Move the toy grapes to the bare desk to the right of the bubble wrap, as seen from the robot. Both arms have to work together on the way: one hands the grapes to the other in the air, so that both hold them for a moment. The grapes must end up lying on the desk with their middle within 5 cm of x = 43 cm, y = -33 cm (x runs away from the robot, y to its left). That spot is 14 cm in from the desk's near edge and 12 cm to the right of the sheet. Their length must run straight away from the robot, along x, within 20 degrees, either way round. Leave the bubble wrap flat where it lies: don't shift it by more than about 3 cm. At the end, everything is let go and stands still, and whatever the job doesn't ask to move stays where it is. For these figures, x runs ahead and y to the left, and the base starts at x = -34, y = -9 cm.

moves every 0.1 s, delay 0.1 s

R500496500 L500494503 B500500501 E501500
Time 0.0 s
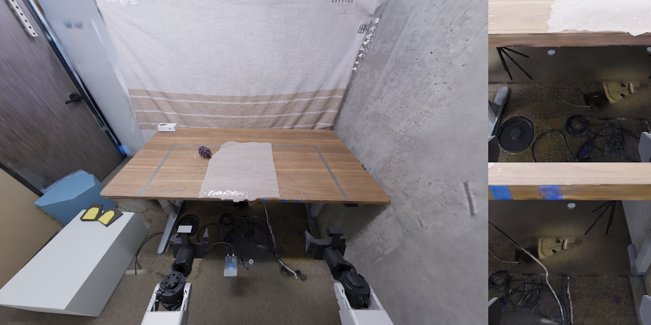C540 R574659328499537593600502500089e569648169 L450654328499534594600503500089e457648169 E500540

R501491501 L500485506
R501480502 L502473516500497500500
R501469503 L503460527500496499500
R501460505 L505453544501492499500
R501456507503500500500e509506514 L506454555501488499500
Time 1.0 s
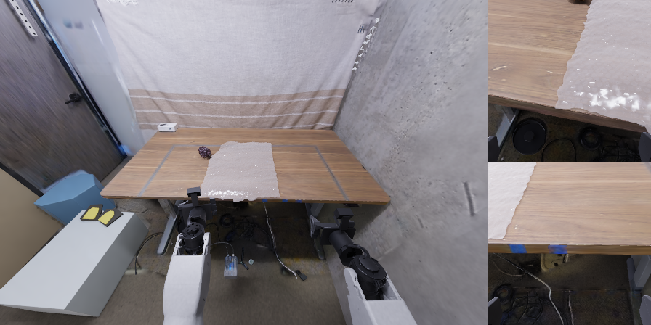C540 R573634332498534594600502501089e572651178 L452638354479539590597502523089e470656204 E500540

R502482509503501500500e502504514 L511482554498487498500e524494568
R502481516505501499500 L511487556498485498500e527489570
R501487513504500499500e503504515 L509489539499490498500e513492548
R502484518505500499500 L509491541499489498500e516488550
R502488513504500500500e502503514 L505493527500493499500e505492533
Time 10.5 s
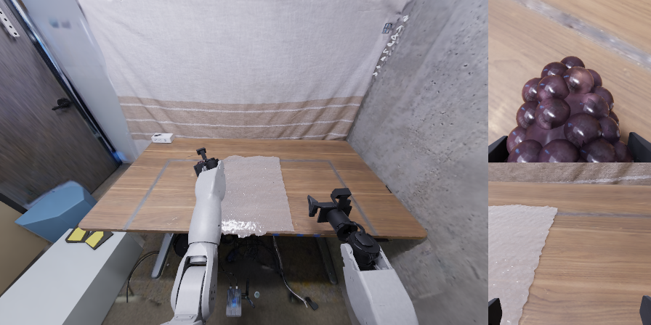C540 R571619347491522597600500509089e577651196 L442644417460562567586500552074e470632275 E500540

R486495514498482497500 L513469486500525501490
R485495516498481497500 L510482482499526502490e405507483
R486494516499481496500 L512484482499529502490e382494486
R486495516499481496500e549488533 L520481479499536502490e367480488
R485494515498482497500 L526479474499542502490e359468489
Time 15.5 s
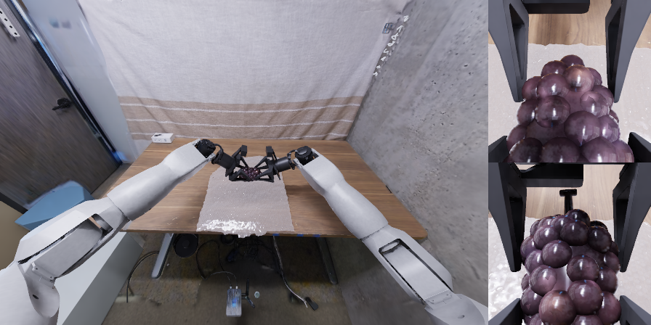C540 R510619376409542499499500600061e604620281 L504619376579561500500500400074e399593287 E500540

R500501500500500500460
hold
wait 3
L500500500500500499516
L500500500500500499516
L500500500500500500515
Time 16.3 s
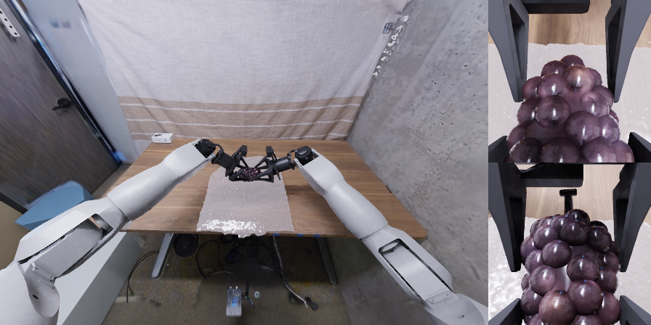C540 R510619376409542499499500600061e603620281 L503619376579561500500500400080e399593287 E500540

hold
hold
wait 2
R507499500500501500490 L494499499
R514499500 L488497500
R529501496500507500490 L473492500500500499500
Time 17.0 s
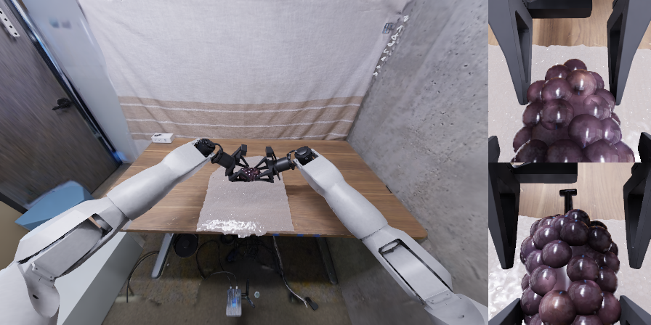C540 R510619376410543499499500600061e605620280 L503618376579561500500500400088e398593286 E500540

R545501494500513499490 L457488501
R552504490499517499490 L445484503500499497500
R537508489499513499490 L464490503
R531508487499513500490 L465491502500499498500
R523504490499511500490 L479495500
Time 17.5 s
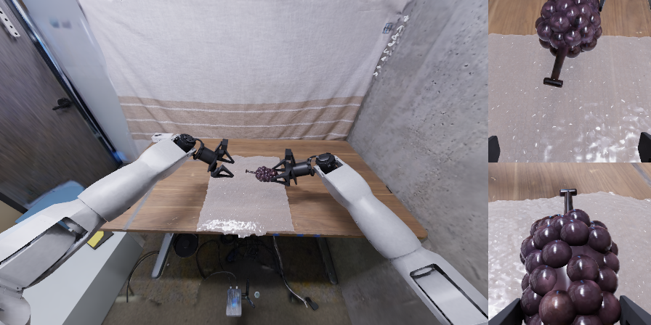C540 R530619374412544520522499598061e616624266 L485612377581558500500500400088e390589281 E500540

R528503484500515501490 L479494499500500497500e492502491
R541506483500523500490 L475491499500500496500e491503489
R551508479499529500490e513523435 L477495499499499497500
R555513475498532500490e506526428 L482499499
R556516472498535500490e497529422 L492500500
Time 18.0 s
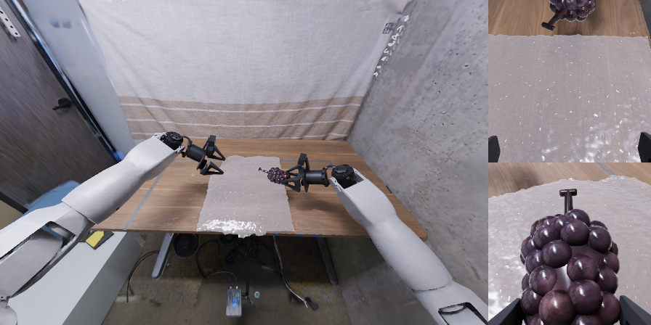C540 R543619370421543544548499588061e621630250 L476607376584554500499501400088e386589278 E500540

R560517469499538500490e487532418 L497501500
R563520467499542500490e476534414
R565523464498544501490e464536412
R567530462498546501490e452536410
R570535461498548501490e442535411
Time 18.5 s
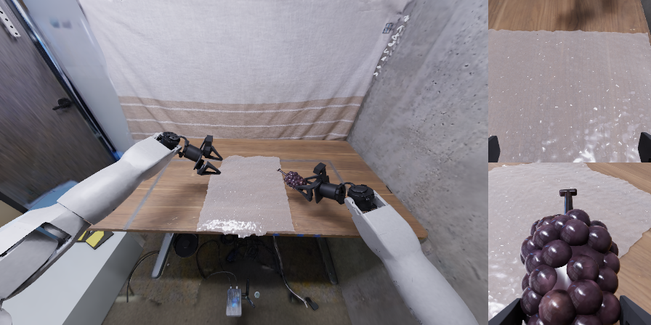C540 R560623364443543570578499563061e617639228 L474607376584555500500500400088e385588277 E500540

R566544462498546500490e438530416
R560551462498543501490e437525422
R547556467497534501490e446518434
R533557473497524501490e458511448
R515548483498513501490e476504467
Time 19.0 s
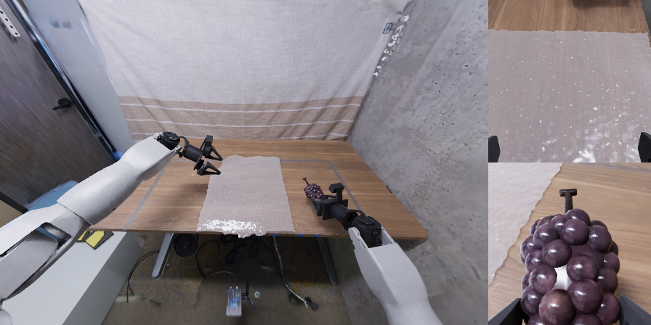C540 R580638354484544589598499518061e601648205 L474607376584554500500500400088e385588277 E500540

R503534493499504501490
R502515501
R502509501
R502505500500500500530
R502503500499500500530
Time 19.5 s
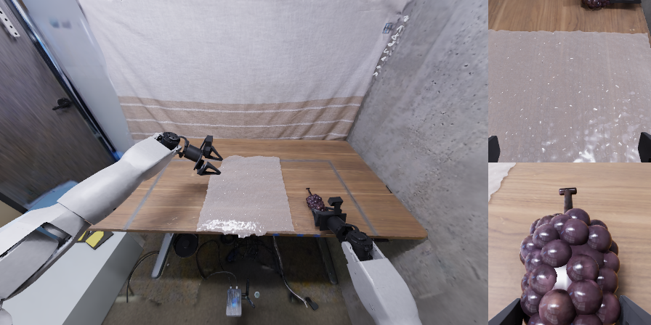C540 R582649352490543590599501511062e594649197 L474607376584554500500500400088e385589277 E500540

R501503500499500500527
R501501500500500500508
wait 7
R499494497
R500488495
R502472487502500500500
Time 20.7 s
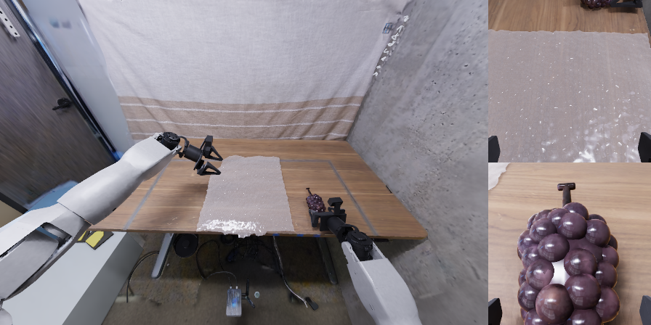C540 R582650351490544589599501511089e595648196 L474607376584554500500500400088e385589277 E500540

R503459480504500500500
R503457472506500500500
R502462467507500501500e509490468
R501476473505500501500e510490471
R501487481503500500500
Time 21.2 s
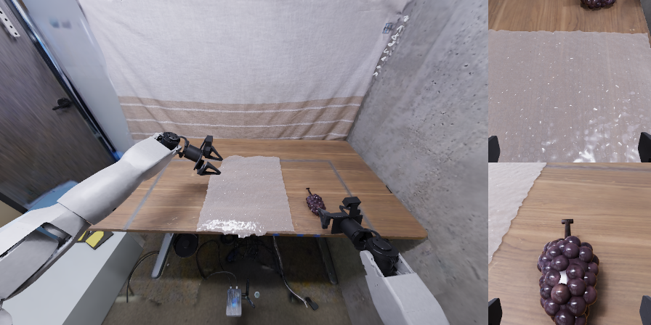C540 R584632340490537592599501511089e597646188 L474607376584554500500500400088e385589277 E500540

R501495492
R501497497
R500498499
hold
hold
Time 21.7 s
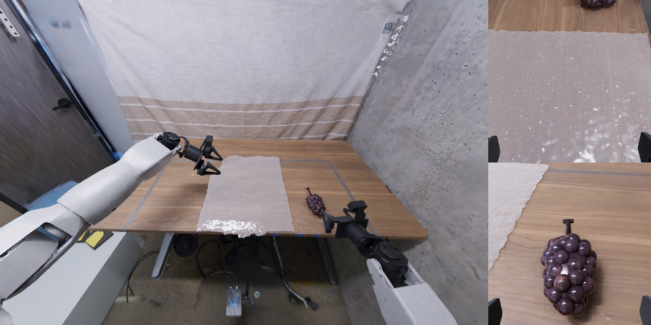C540 R584630337489535593599500511089e598645183 L474607376584554500500500400088e385589277 E500540

hold
hold
hold
hold
hold
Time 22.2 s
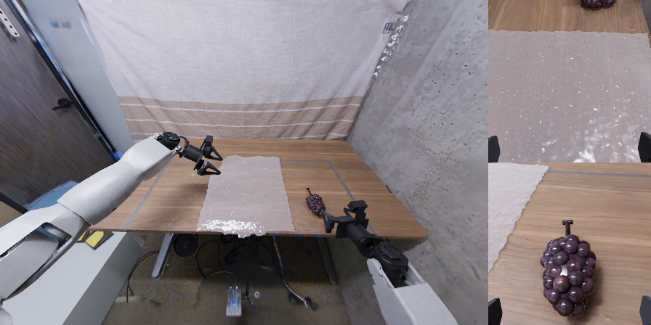C540 R584630337490535593599500511089e598645183 L474607376584554500500500400088e385589277 E500540

hold
hold
hold
hold
hold
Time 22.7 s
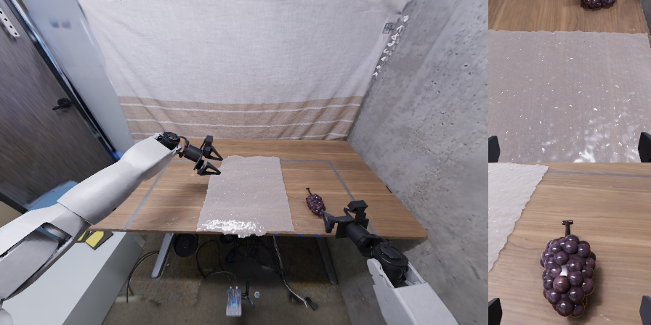C540 R584630337490535593599500511089e598645183 L474607376584554500500500400088e385589277 E500540

hold
hold
hold
hold
hold
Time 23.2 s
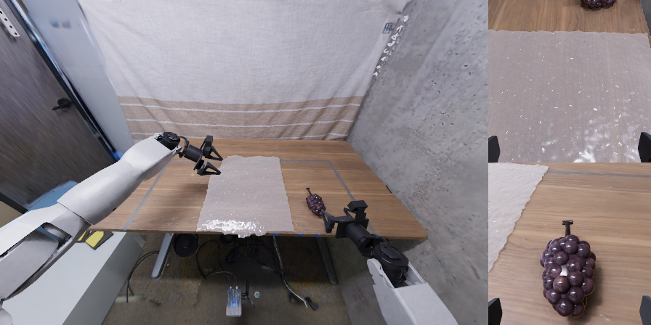C540 R584630337490535593599500511089e598645183 L474607376584554500500500400088e385589277 E500540

done
